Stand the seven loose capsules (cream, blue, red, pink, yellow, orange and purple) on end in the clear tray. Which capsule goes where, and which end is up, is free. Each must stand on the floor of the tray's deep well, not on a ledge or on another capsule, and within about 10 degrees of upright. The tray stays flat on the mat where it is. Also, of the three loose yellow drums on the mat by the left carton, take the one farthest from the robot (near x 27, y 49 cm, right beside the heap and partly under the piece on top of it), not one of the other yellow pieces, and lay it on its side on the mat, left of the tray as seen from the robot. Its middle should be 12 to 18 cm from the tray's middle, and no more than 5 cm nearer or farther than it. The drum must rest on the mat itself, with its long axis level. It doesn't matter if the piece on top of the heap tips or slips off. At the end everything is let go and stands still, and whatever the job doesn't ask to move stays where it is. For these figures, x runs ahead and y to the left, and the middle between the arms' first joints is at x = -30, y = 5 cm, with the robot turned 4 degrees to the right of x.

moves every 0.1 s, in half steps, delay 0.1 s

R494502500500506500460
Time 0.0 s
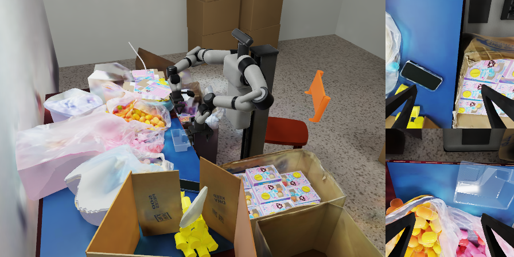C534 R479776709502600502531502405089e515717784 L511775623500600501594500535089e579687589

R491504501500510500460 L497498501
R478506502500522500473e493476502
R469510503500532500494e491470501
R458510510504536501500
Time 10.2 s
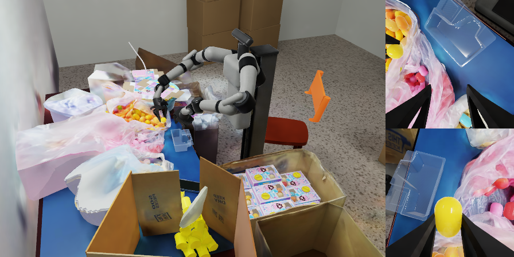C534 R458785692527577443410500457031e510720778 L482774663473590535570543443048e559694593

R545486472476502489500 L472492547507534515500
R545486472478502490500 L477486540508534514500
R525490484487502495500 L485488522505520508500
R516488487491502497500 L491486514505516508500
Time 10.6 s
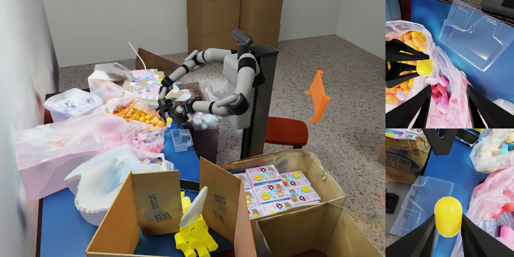C534 R467783686533565432410500457031e513721780 L477773671474586545552551432048e553698595

R513482481491502497500 L498484512505520510500
R516484480489500496500 L492484510503518510500
R513488483492500497500 L495488509502514507500
R510490484494502498500 L493490506502510505500
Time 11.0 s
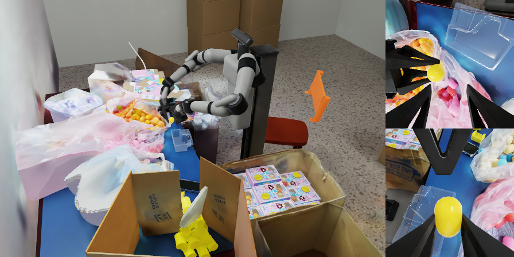C534 R471780683534561428410500456031e514721781 L477770673476583550540556427048e552698596

R507488486494502498500 L494492504501506503500
R504490489 L495492502501504503500
R503494491497502497500 L497492503
R503494491 L496494500
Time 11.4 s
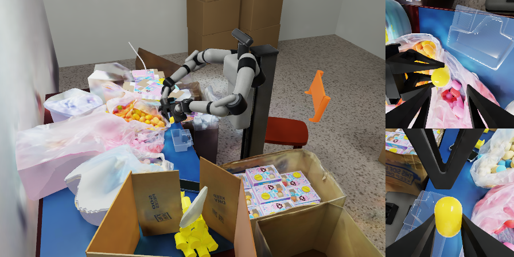C534 R472778681535559427410499456031e514721781 L477770674477582552537557426048e551698596

R503494492 L496496500
R504492489496502499500 L496496500
R503492491 L496496500
R502496494 L497496501
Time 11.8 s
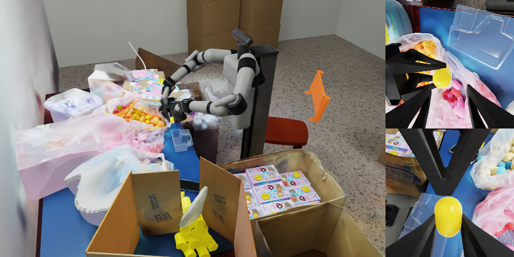C534 R472777680535558426410499457031e514721781 L476769674477582552537557426048e551698596

R501498496
hold
R501498496
hold
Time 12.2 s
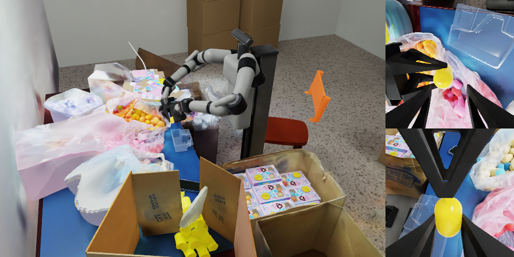C534 R473777679535557426410499457031e514721781 L476769674476582552536557426048e551698596

hold
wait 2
R501496496
R505490491
R509486486
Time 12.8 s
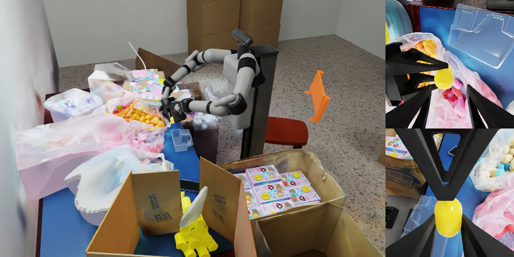C534 R473776679535557425410500457031e514721781 L476769674476582552536557426048e551698596

R507484486
R506486489
R505488491
R503490492
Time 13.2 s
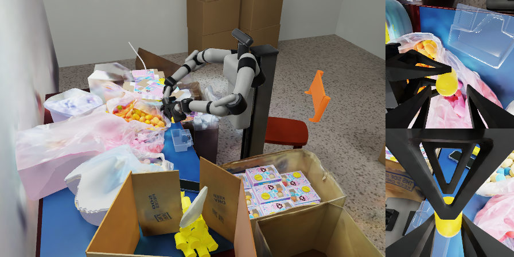C534 R475774676535556425410499457031e513720781 L476769674476582552536557426048e551698596

R501494496
R501494496
R502492494
R502492494
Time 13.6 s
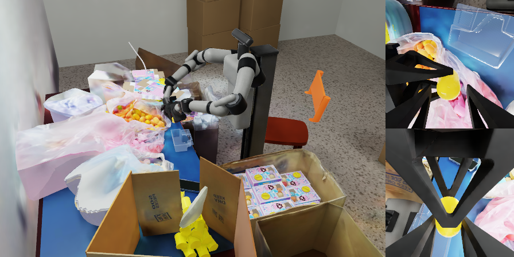C534 R476773675535556425410500457031e513720781 L476769674476582552536557426048e551698596

R502492494
R501496496
hold
hold
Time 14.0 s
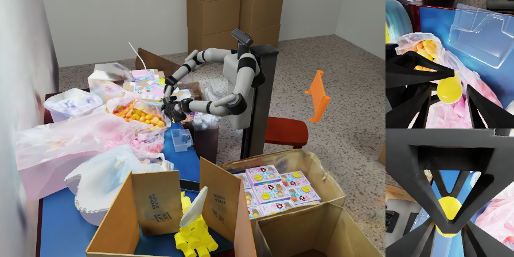C534 R477772674535556425410499457031e513720781 L476769674476582552536557426048e551698596

hold
L500500500499502502495
L500500500499500502495
L500500500500500500490
L502502501500500500490
L501502498500500500490
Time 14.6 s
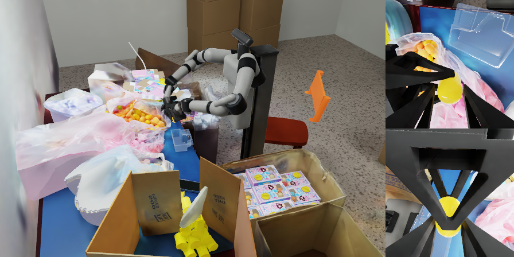C534 R476771674535556425410499457031e513720781 L476769674476582552535557426037e551698596

L501502498500500500490
L500500500500500500490
L500500500500500500490
L500500500500500500495
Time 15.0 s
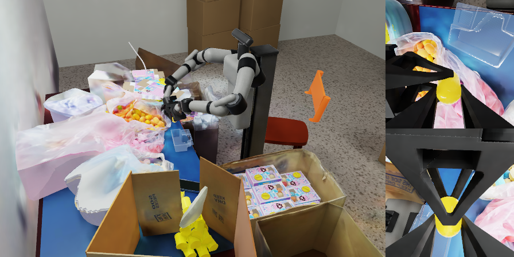C534 R476771674535557425410499457031e513720781 L476769674476582552535557426031e551698596

L502500501500500500495
L502500501500500500495
L500500500500500500505
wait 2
R493492512500500500517
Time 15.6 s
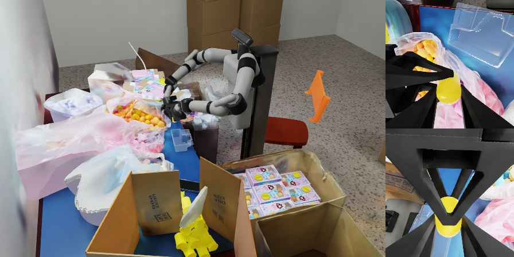C534 R476771674535557425410499457031e513719781 L476769674476582552535557426031e551698596

R488484526500500500517
R474486548511500504512
R462492563518500509500
R455506564527502512500 L500506500498502499500
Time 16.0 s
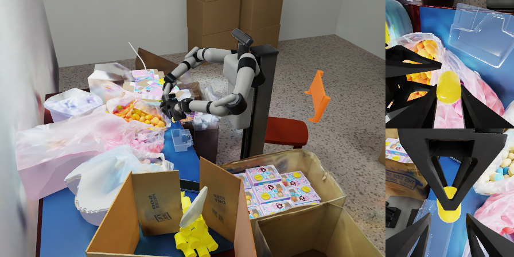C534 R474770680534560428410500457047e513715782 L476769674476582552535557426031e551698596

R453522564533504514500 L503510499494502498500
R470516540524502511500 L502508501494502498500
R470518540524500511500 L500520500487504495500
R464526553531500514500 L503538499477508492500
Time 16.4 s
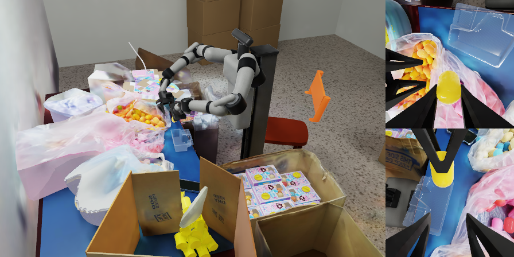C534 R467773689528574439409500458047e512709784 L476770674477583550535555424031e550698596

R471518538522502510500 L506530502483508494500
R470516536522502510500 L506530507481510493500
R464526551531502514500 L506544500471510492500
R471516538523502508500 L505534504479508492500
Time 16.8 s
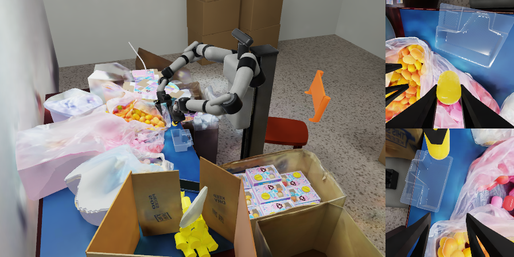C534 R461778699521586454409500459047e512707783 L476776674484591539534542416031e545699599

R471512532520502509500 L505530508481510493500
R462522546529502513500 L503542499473510492500
R472516535520502509500 L505532504481508495500
R471514532520502509500 L507532509481510493500
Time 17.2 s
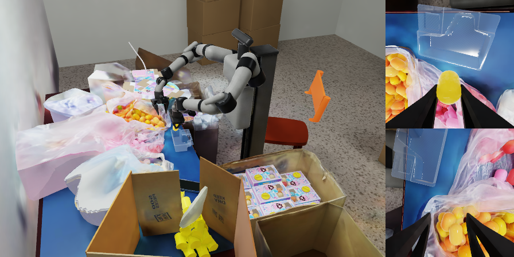C534 R455782707513595470408501460047e511708782 L477783675490596525530527409031e539701604

R464520546527502512500 L504540500474510490500
R470518536520502509500 L507534505479508492500
R475514527514502507500 L505526508487508495500
R474516529514502507500 L504530501487506495500
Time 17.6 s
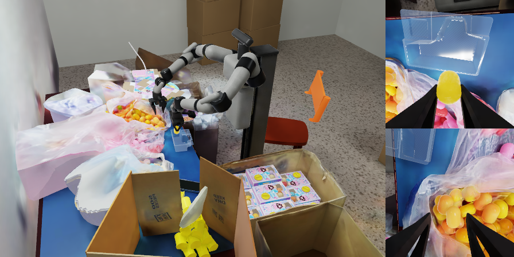C534 R449786714507599484408500461047e510709781 L478789675496599513526514404031e534703609

R476518532515502506500 L505534498487504495500
R480514525513502505500 L508528503489504496500
R485508518509500503500 L508524503491504495500
R490504511 L504518501494504498500
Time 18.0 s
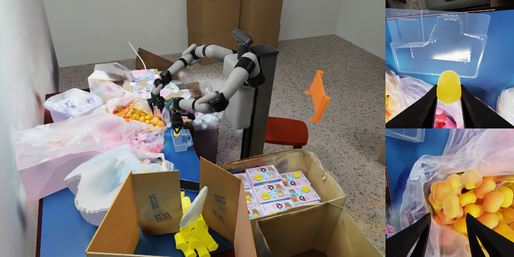C534 R445789720503600493408500462047e509710780 L478793675498600505524505403031e532704612

R490504511506500502500 L504516500
R490504509505500504500 L507518498497502497500
R491504507 L507518498
R490504509504502501500 L506516502497502497500
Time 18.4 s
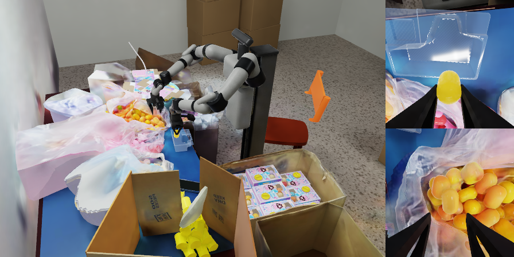C534 R444790722501600496407500462047e509711779 L477796675499600503523503403031e531706614

R490506511 L508514503
R492504505504500501500 L506516500494502498500
R493504508 L507516498
R496502505 L506512500
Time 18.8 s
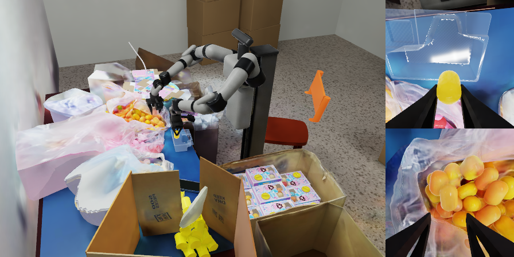C534 R442791724500600499407500463047e509712779 L478797675499600502522502402031e530706615

R497500503 L504508500
L504508500
L504508500
L504506500
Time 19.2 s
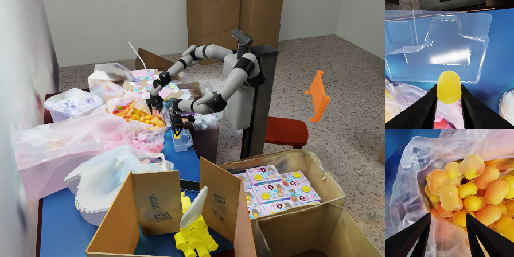C534 R442792724500600499407500463047e509712779 L478798675500600501521501402031e530707615

hold
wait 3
R498504499 L500504500
R500510500502498501500 L497508501
R500518500 L499518504
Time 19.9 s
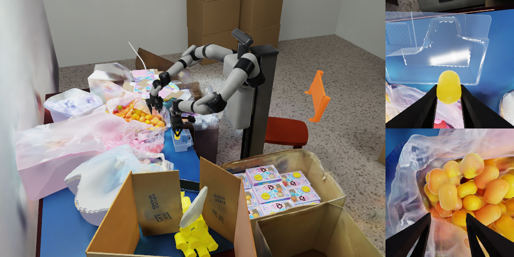C534 R442792724500600500407500463047e508712779 L478799675500600500522500402031e530708615

R504524500 L498526506
R504530500500498500500 L500530506
R506538500498496499500 L502532505
R507540498 L502530505
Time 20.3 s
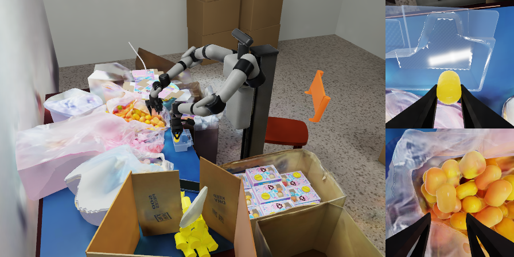C534 R441795724499600500408499461047e508714778 L478804675500600499522499402031e529711617

R506536500500496500500 L502528505
R503526497 L500520504
R503520497 L502516507
R503516499 L502512505
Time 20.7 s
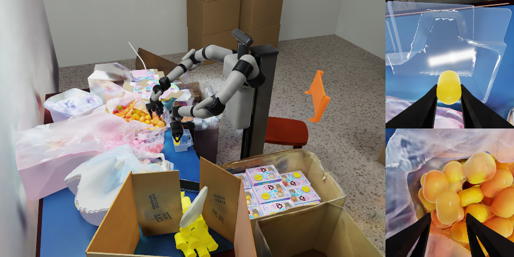C534 R442801724500600500409500459047e509717777 L478809675500600499522499403031e529714619

R504514500 L502512505
R504514500 L500510504
R504514500 L500510504
R504516500498498499500 L500508504
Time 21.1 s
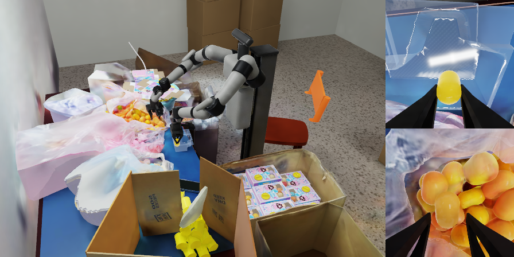C534 R441802724499600500409500459047e509718777 L478812675500600499522499402031e529715619

R504516500 L501508503
R503514499 L500506504
R501508498 L502504505
R503506497 L502500505
